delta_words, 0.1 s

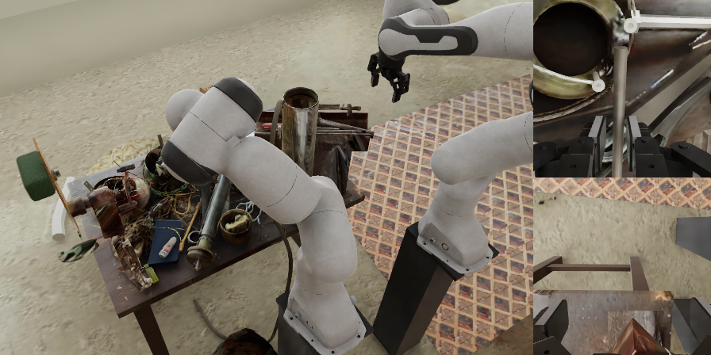R 343 840 1135, 2 100 2, 52 1 -85, 85. L -44 1113 1004, 37 93 -1, 81 -32 50, 16. Camera 1150, -1 73 68, 100 1 0

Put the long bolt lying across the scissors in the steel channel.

L right 1 down 4 away 5 tipright 1 close 1
